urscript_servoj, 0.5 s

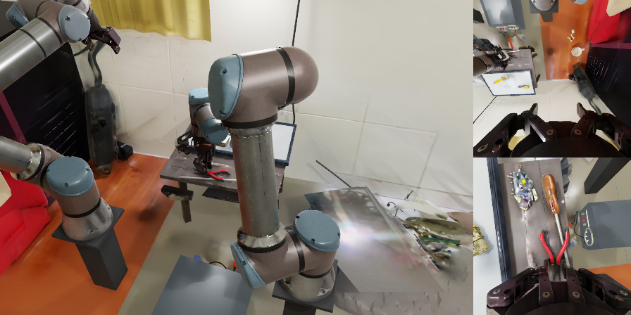R joints 127 -71 117 -136 -90 -46, 323 66 27, 0 0 -100, -99 10 0, 32. L joints 73 -126 112 -102 -82 -15, 371 408 422, 46 -1 -89, 0 100 -1, 87. Camera -593 -321 938, 73 21 -65, 28 -96 0
servoj([2.2238, -1.2371, 2.0432, -2.3667, -1.5792, -0.8025]) # right
rq_move(161) # right
servoj([1.2662, -2.2031, 1.9509, -1.7768, -1.4394, -0.2638]) # left
rq_move(0) # left

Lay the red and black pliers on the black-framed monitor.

servoj([2.2173, -1.2253, 2.0407, -2.3730, -1.5788, -0.8090]) # right
